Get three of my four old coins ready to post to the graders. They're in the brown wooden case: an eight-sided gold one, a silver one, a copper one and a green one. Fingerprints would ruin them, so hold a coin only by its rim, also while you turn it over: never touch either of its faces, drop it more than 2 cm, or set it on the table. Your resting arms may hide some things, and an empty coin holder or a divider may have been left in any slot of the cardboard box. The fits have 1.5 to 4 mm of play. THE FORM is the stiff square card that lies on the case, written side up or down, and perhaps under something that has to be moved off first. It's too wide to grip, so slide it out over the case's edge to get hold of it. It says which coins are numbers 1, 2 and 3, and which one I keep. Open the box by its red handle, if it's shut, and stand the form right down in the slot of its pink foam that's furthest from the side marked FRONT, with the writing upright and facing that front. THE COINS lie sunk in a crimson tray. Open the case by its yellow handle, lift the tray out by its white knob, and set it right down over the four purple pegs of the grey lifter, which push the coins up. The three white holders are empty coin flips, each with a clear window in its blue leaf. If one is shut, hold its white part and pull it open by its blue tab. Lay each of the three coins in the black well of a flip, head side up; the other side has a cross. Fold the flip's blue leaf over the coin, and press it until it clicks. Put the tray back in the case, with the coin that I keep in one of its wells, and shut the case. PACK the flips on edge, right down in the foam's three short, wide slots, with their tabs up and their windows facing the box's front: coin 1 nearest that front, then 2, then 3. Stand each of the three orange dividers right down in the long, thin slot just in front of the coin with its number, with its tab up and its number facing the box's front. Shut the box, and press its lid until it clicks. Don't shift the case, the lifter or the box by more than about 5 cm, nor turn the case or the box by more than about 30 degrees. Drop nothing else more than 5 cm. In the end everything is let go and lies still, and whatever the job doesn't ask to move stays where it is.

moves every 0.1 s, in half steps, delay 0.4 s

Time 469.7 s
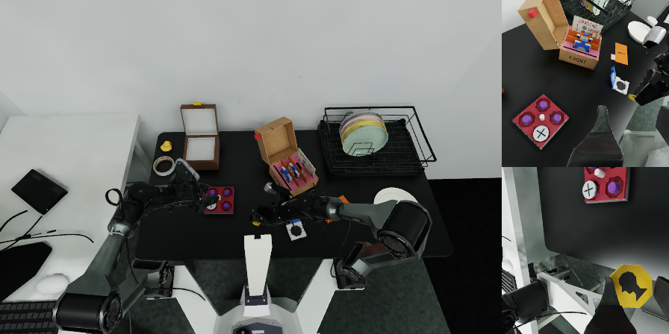C559 R504726332437577510577563500039 L471692341570563534559476423050

R560566517521490468500 L496506500
R560562517519490468500 L498504500
R564558516517490468500
R570558516517490468500
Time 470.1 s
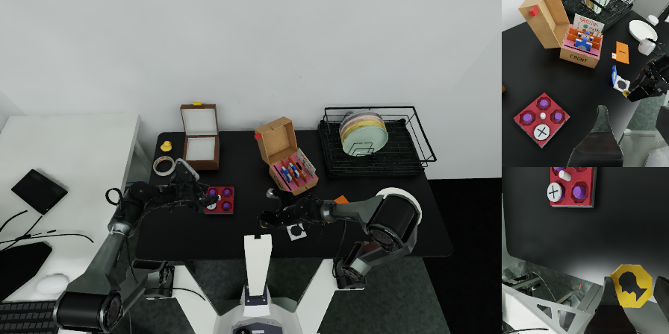C559 R511737334450585515587549508039 L470693341569564534560476424050

R570556516517490468500
R574554513515486470500
R573548511514486473500
R567542508512488475500
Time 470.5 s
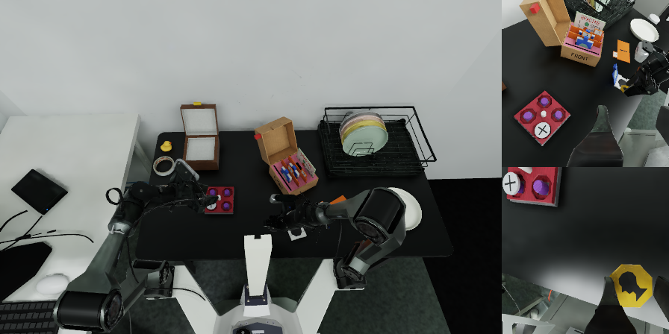C559 R521747336465592520593532515039 L470693341569564534560476424050

R551530507510492481500
R543526508509494485500
R537524509509494487500
R535522507507494489500
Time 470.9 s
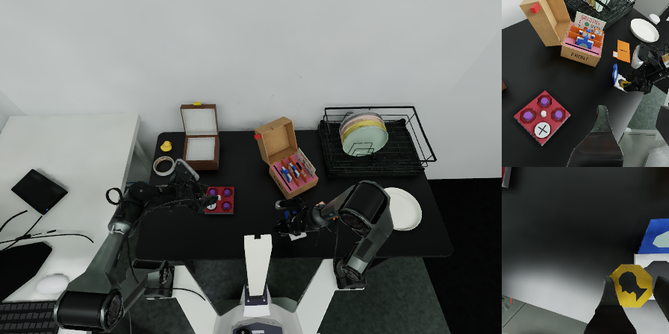C559 R532756336479595523596515524039 L470693341569564534560476424050

R529518507505496491500
R525514506505496491500
R520512504505496493500
R516512505504498496500
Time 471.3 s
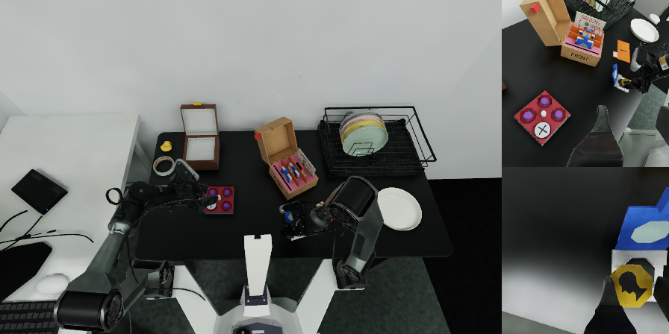C559 R538761337486596525596506528039 L470693341569564534560476424050

R510514503
R508516501
R506512501
R504506504
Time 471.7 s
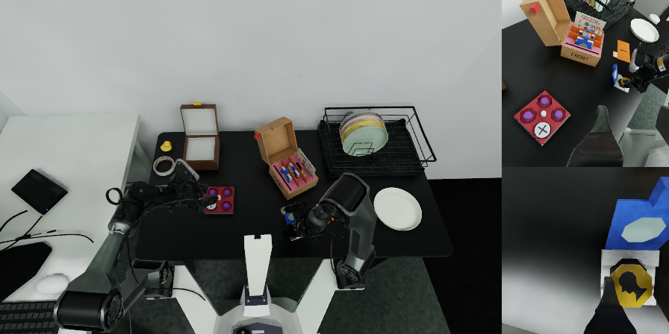C559 R541763337489596526596503530039 L470693341569564534560476424050

R504502504
R504500504
R504498504
R504498504
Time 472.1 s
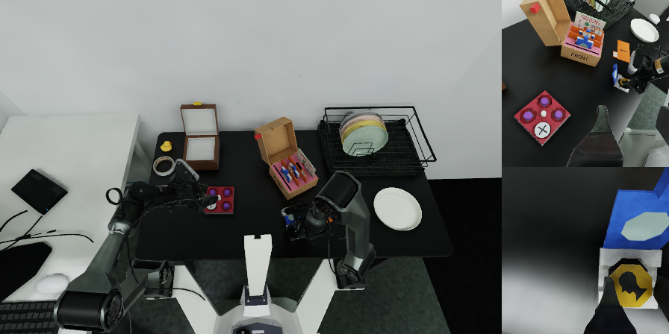C559 R541765337490596526596502529039 L470693341569564534560476424050

R504498502
hold
hold
hold
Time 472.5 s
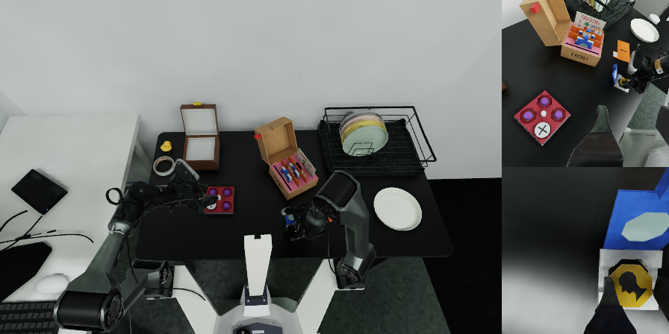C559 R541765337490596527596502530039 L470693341569564534560476424050

hold
R500504500
R500510500
R500514500
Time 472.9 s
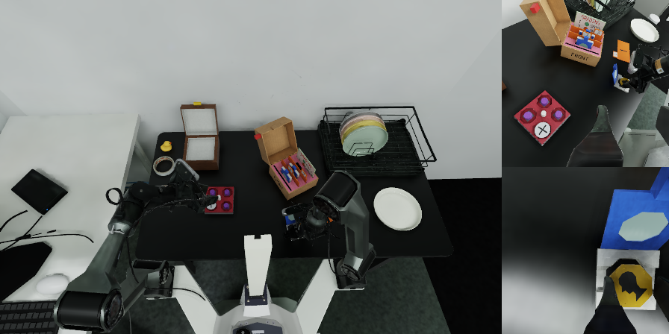C559 R542765337490596527595502530039 L470693341569564534560476424050

R500514498
R500510500
R500506500
hold
hold
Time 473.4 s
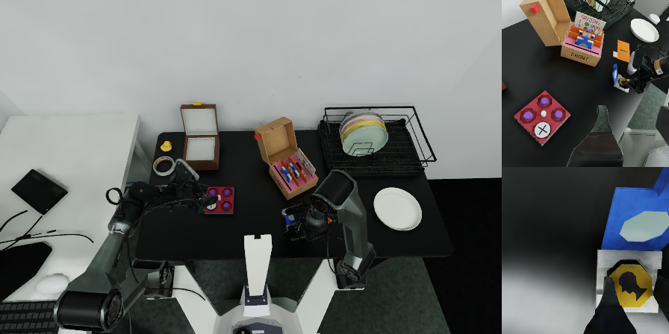C559 R542767337489596527596502530039 L470693341569564534560476424050

hold
R498502502
R498502504
R497500508
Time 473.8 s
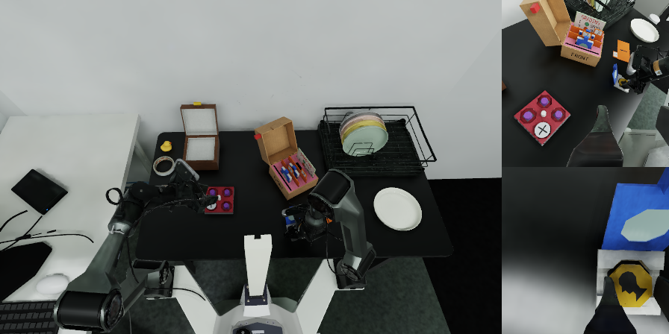C559 R542767337489596527595502530039 L470693341569564534560476424050

R497502510
R495504509
R493504507
R494504505
R496502502
hold
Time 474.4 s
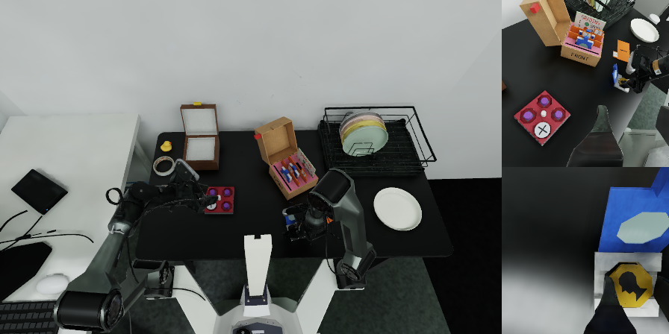C559 R542768338490596528596502528039 L470693341569564534560476424050

R496502500
R496502500
hold
hold
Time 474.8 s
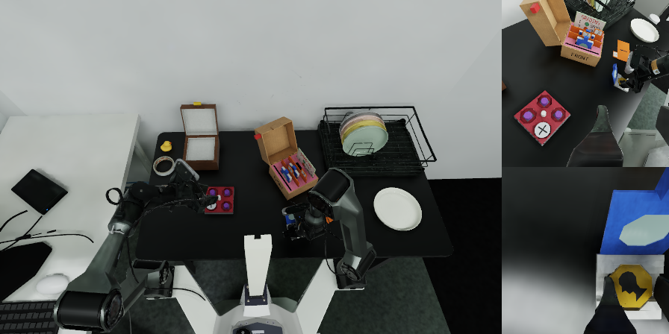C559 R542768339490596528596502529039 L470693341569564534560476424050

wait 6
R496502500498498500514
R496502500498498500512
R498500498500498500507
hold
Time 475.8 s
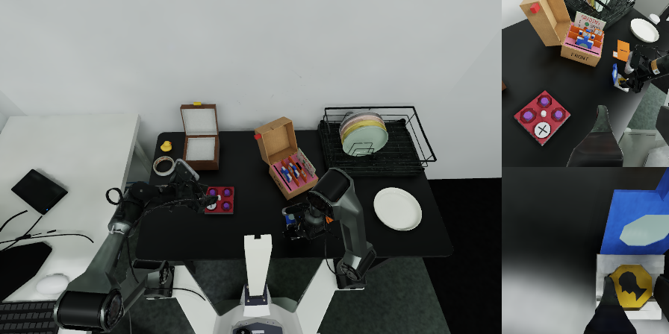C559 R542768339490596528596502529039 L470693341569564534560476424050

hold
hold
hold
hold
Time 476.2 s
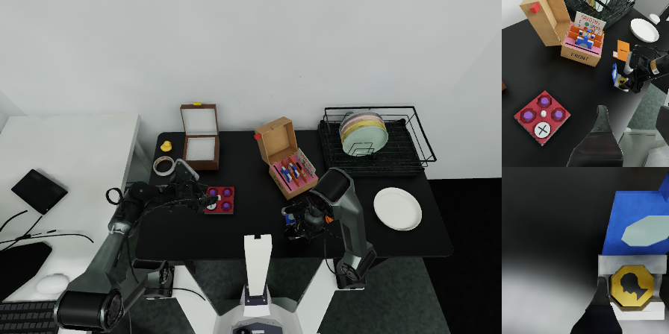C559 R541768339489596527595502530050 L470693341569564534560476424050

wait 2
R500482498
R502466496
R488444499505500508500
R476432502505502514500
R454418520512502525500
R439408536517500533500
R430396543519500536495
R426388547522498538495
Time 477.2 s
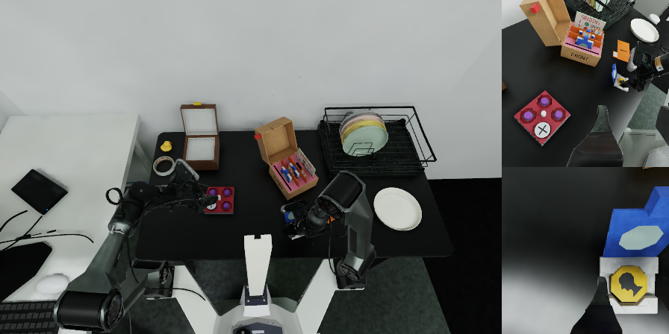C559 R539760340485594531595505531050 L470693341569564534560476424050

R432380544524498538490
R440376542522498538492
R447368535521496536500
R451364533521496536500
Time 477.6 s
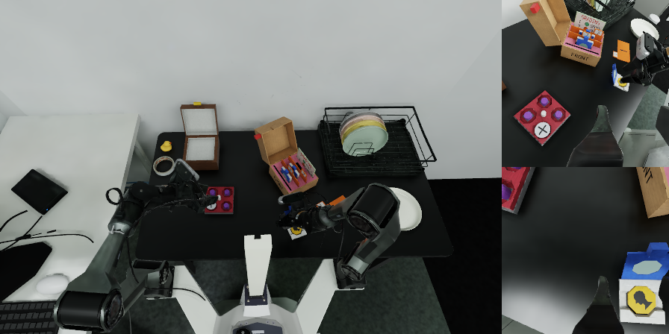C559 R528744347468585541593519533046 L470693341569564534560476424050

R458362526521492532500
R462358524519490530500
R470364523512488519500
R476370526505484510500
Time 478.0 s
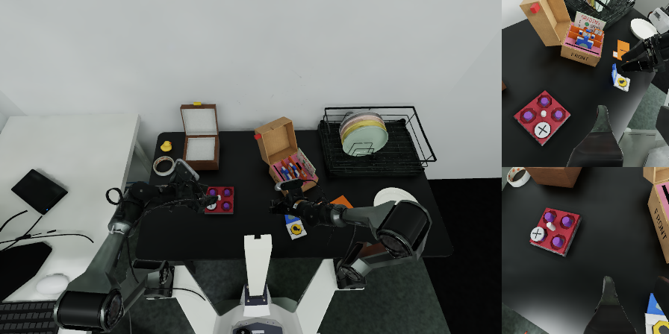C559 R518723353450571550586533538039 L470693341569564534560476424050

R499402534495486490500
R518432539488490475500
R538482539481498464500
R548524540474504458500
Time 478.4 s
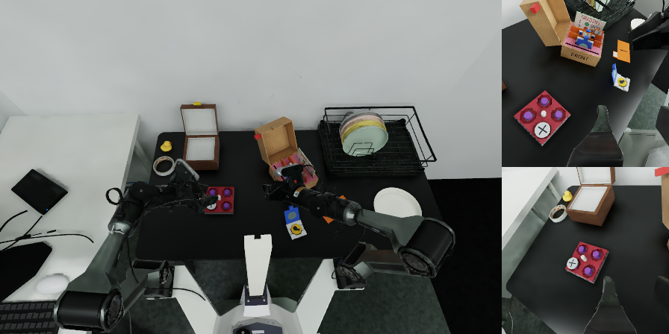C559 R512701357439559552579541546039 L470693341569564534560476424050

R547560534470506459500
R543576526468506463500
R530560517476506474500
R527562514478506478500
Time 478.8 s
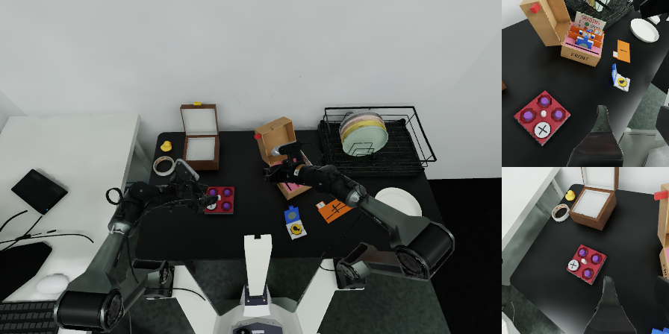C559 R515694364446572544582532547039 L470693341569564534560476424050

R527566512476506478500
R525564510478506480500
R526570504476506478500
R528574501476506478500
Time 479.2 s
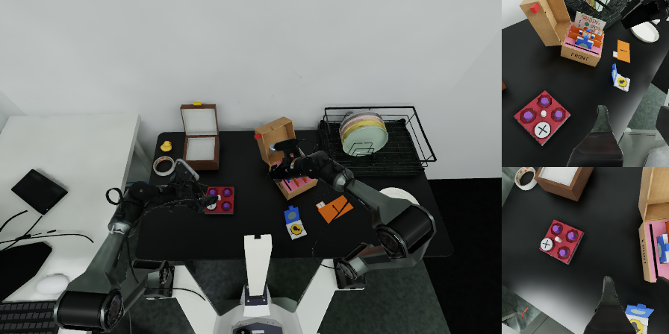C559 R519706367461586533588524541039 L470693341569564534560476424050

R530570501476506478500
R532572497474506478500
R533574493474504478500
R531570489476504480500
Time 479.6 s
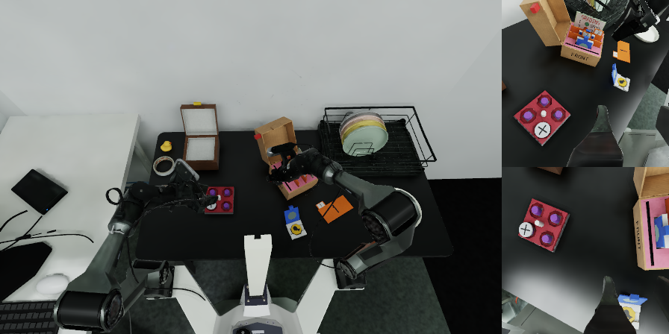C559 R523719367472594521591519537039 L470693341569564534560476424050

R535572485474504480500
R535572483474506478500
R536570481474506478500
R536570479476504480500
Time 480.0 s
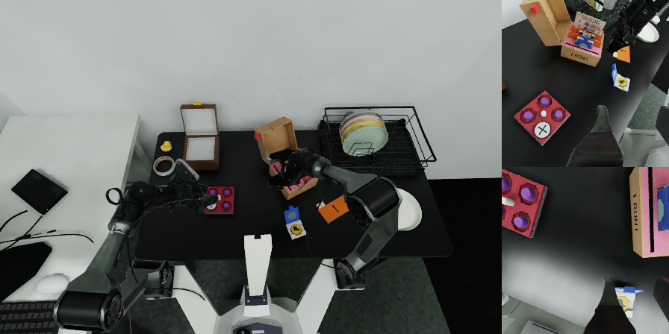C559 R527732365484598507593513534039 L470693341569564534560476424050

R538572476474504480500
R532558481480504484500
R525556486485504487500
R519558492489504491500
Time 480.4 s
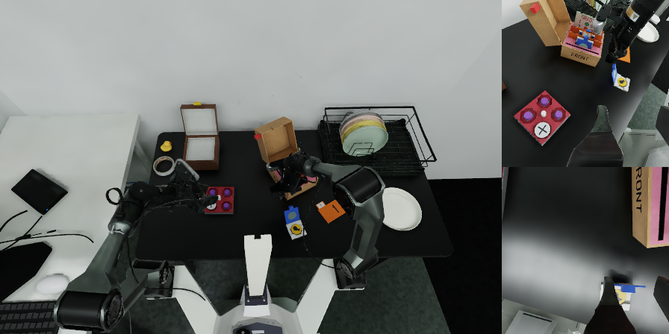C559 R531745362494600494594507532039 L470693341569564534560476424050

R514556499493504495500
R508548503
R507528505
R506512503
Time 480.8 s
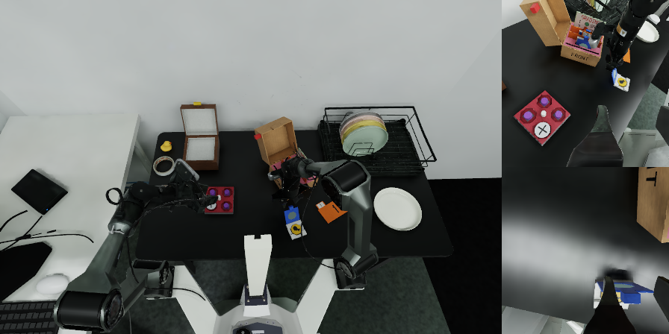C559 R535756358502599483595504531039 L470693341569564534560476424050

R508496495
R509488485
R512482475
R513474469
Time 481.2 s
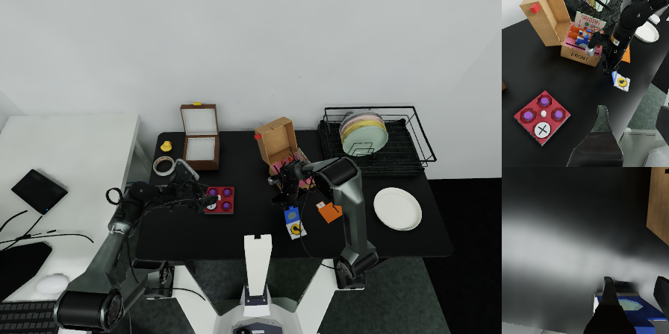C559 R535762359502599483595503531039 L470693341569564534560476424050

R515474465
R512478461
R514484457
R516488452498502500500
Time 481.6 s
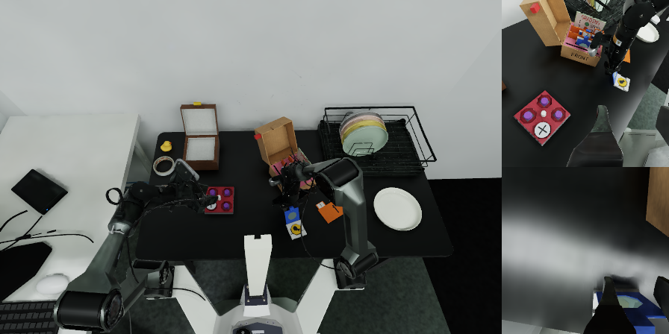C559 R537760355503598482595503530039 L470693341569564534560476424050

R517498446496502498500
R519504440494502499500
R517514440492504499500
R513520449494504499500
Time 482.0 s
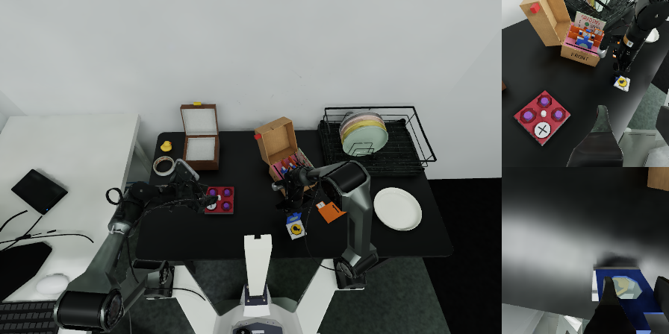C559 R539758348503598482595503531039 L470693341569564534560476424050

R508520461496504498500
R507520469496502498500
R508522475494502499500
R508520477494504499500
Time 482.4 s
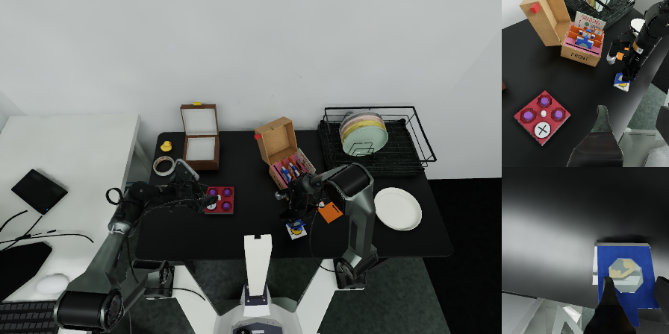C559 R542760339504598478595503531039 L470693341569564534560476424050

R508518479
R507512483
R505512488
R503514488496500498500
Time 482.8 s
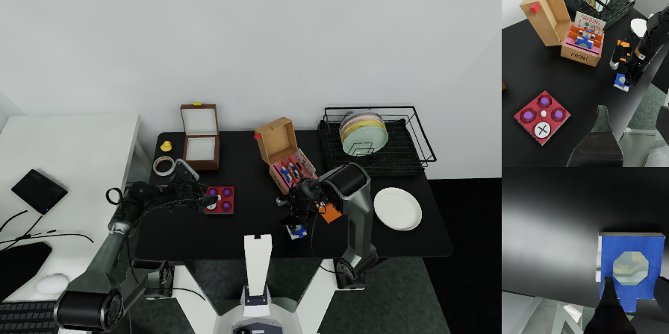C559 R543763336504597477595503531039 L470693341569564534560476424050

R503514488
R503512490
R503510492
R505508489
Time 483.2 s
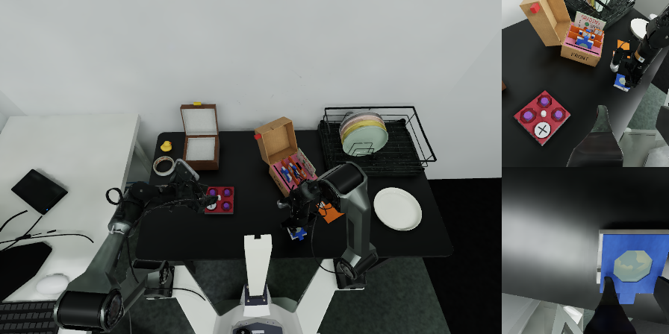C559 R543765335504597477595503530039 L470693341569564534560476424050

R505506491
R505504489
R505504489
R505504489
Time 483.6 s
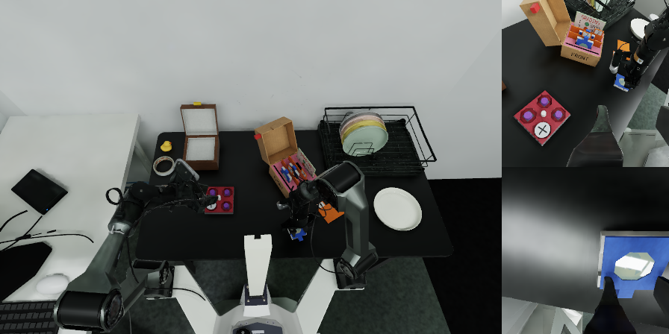C559 R543766334505597476595503531039 L470693341569564534560476424050

R505504489
R505504491
R503504492
R501504494
R501504494
R503504494
R503504494
R503504494
R501504494
R501504494
R503504494
R503504494
R508490497498504498500 L508502503490500501500
R514476503500506498500 L517504507480500502500
R528458518506514499500 L525506512468498505500
R543442532512522501500 L530508517463496507500
R539448533512518501500 L525506514470496507500
R545448536516518501500 L527508512473496509500
R552446539518522500500 L529510511473496511500
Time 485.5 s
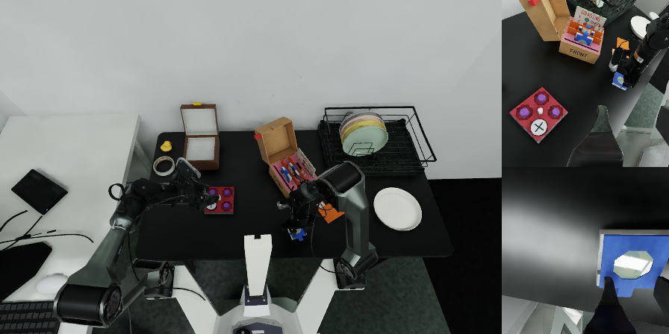C559 R545765334504597476596503528039 L472695343568568528561469427050

R558444543518524500500 L531510513471496513500
R560444545518524500500 L535514513471494515528
R562442545520524500500 L539516512471492517528
R560442543520524500500 L539518512473492516516
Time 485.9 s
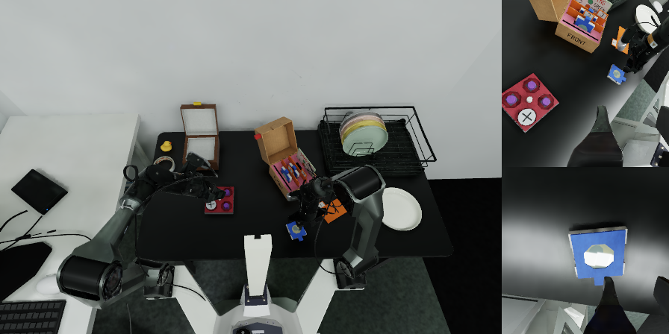C559 R551757340500599484598503517039 L476697346563575517565460436050

R560442543520524500500 L543520514476490518500
R562440545520524500500 L548522516478490520500
R561440547520522500500 L547524514480488520500
R559436551522522500500 L551528513480486522500
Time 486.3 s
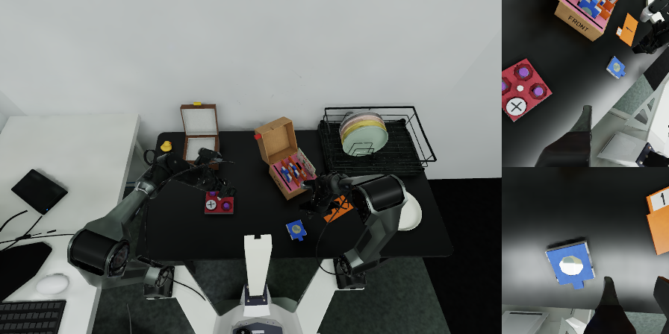C559 R560749347497600495600503503039 L482701349556582507572455447077

R561434553522524500500 L555532511482484524500
R559436549520524500500 L557530511484484524500
R559436549522524500500 L561534508488482523500
R559434549522524502500 L565538506490482525500
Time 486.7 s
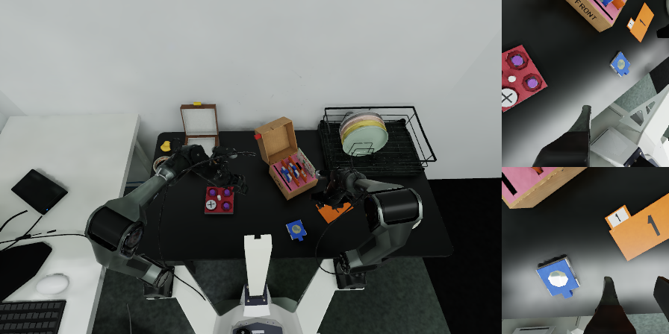C559 R569741353496600504599505489039 L490706351547588499580457458077

R557436547522524502500 L563538504492482525500
R548440542520520500500 L564542502496480524500
R543446534518518500500 L566542500500478522500
R539450531516516501500 L568546498502478522500
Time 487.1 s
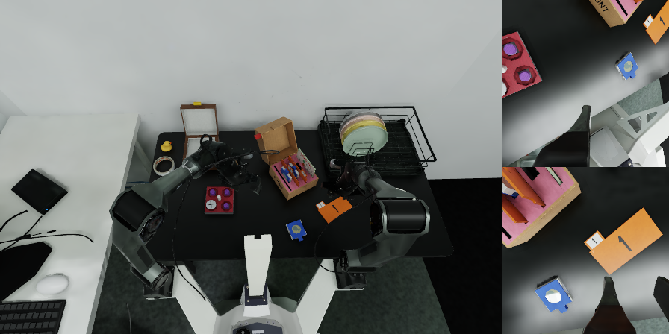C559 R579733360497599514597507476039 L500713353534594494589466470077

R528460522512512501500 L546528498501484516500
R517470514508506499500 L544530496503484516500
R509476507506502497500 L550534493507482515500
R507478505 L561544490510478517500
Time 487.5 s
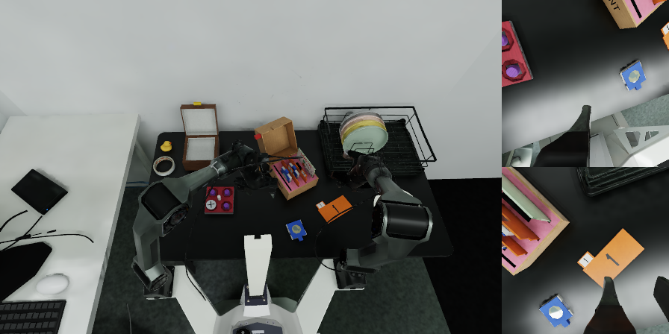C559 R586727366497597523594510467039 L511721353522597495596477481077

R507480505 L547534490507484513500
R507480505 L545536490509484511500
R507484505 L547540488511482513500
R506490503 L555546485513478513500
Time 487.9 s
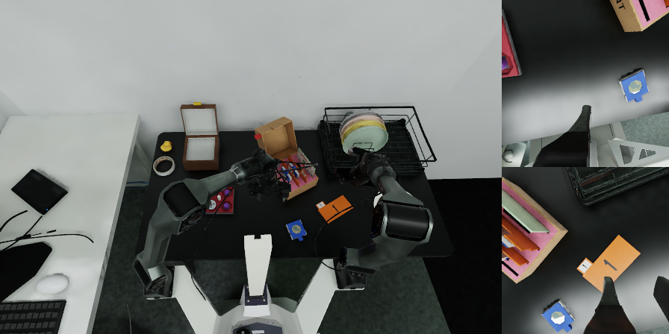C559 R587726367498597524593511465039 L519729351513599498599486491077

R504496502 L554552479515476513500
L552554477517476512500
L548552478517476510500
L544550478519478508500
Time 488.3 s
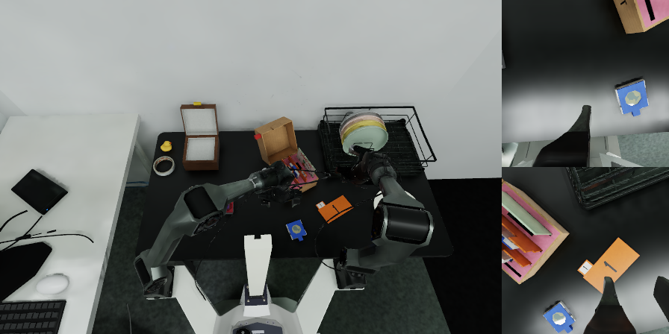C559 R587723368498596526593511465039 L527737349506600503600494501077

L536544481519480506500
L531536483516482505500
L525528488514486503500
L521518492512490503500
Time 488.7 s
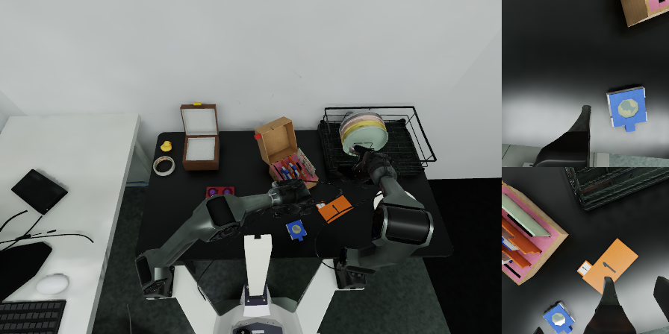C559 R587723368498596526593511465039 L535748344498599511599500514077

L517512492510492501500
L514508495510494501500
L512506495510494501500
L512504495510496499500
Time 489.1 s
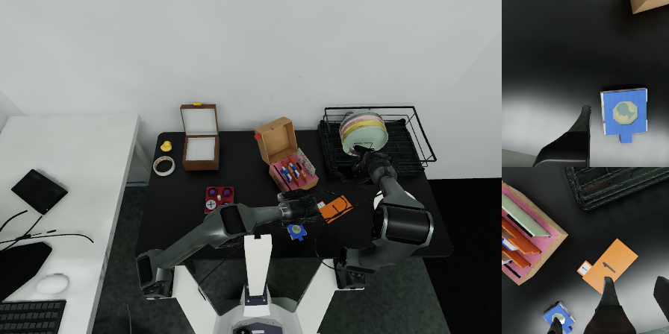C559 R587723368499596526593511465039 L539756341494598518597502523077

L512504495508496499500
L514504495508496499500
L514502497508496499500
L510496497506498499500
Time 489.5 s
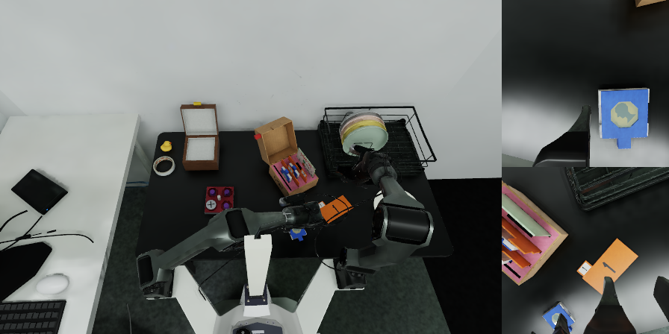C559 R587723368499596526593511465039 L540759340492597521596502527077

L506492499
L506488501
L506488501
L504488502
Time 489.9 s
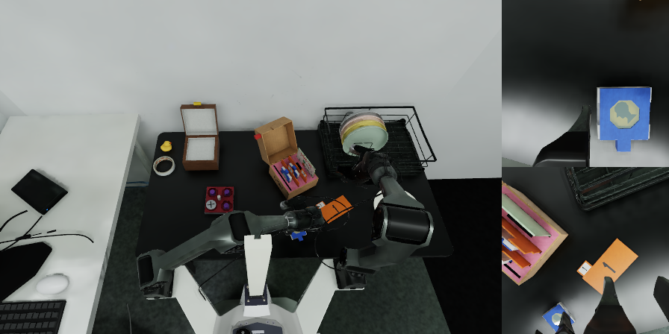C559 R587723368499596526593511465039 L541761339491597523595502530077

L504492500
L502494500
L502494500
L502496500
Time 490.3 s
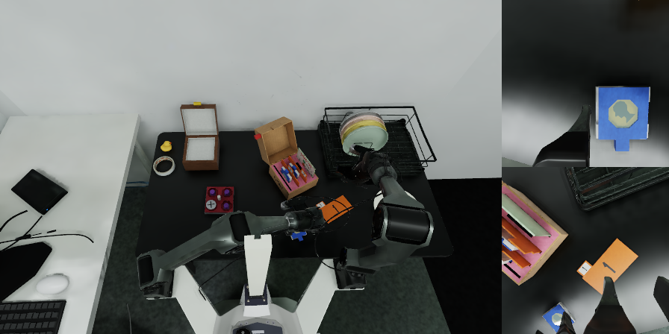C559 R587723368499596526593511465039 L541760339491597523595501530077

L502496500
L502496500
hold
hold
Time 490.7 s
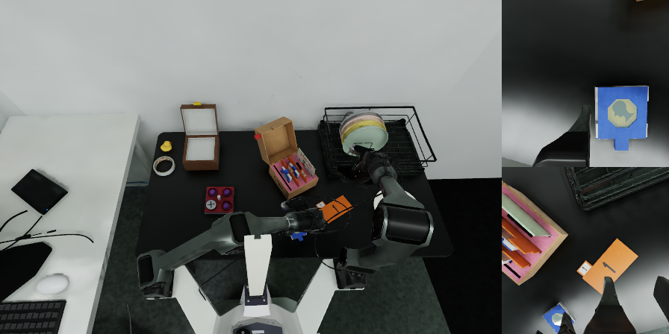C559 R587723368499596526593511465039 L542760339491597524596501529077

L499506506500498500500
L497516510500494500500
L495526512500494500500
L491534515500494500500
L493536513
L493532513
L493532513
L493532511
L493532511
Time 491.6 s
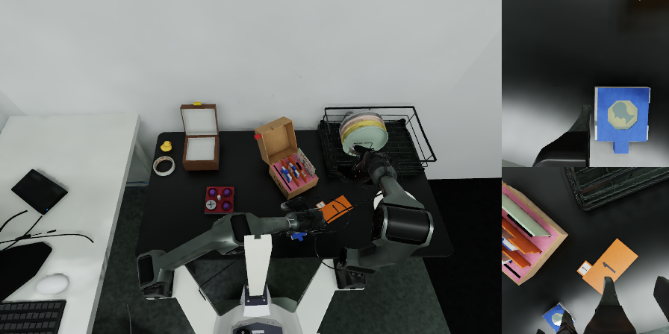C559 R587723368499596526593511465039 L542762340491597524595501532077

L491530511
L493526509
L495520509
L493518507
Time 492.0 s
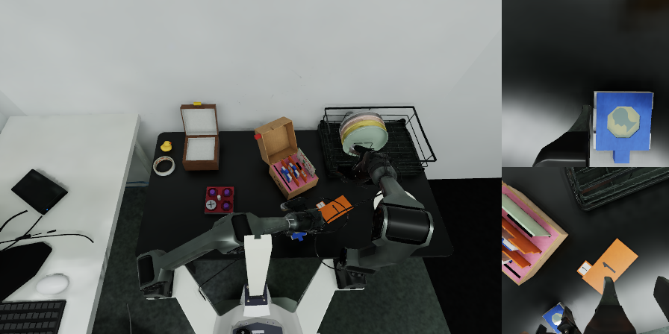C559 R587723368499596526593511465039 L542765341492597525595500532077

L493516507498498502492
L493516507498498502492
L493516507498498502485
L494510505500498500485
